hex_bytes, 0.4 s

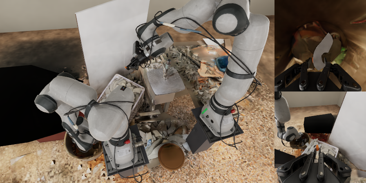R -53 844 815, -71 71 1, 2 0 100, 14. L -362 1331 482, 0 100 0, -13 0 99, 57. Camera 990, 1 81 59, 100 -1 0

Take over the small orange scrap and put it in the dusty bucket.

800800800800800800FFF7FB8053018008008005E0
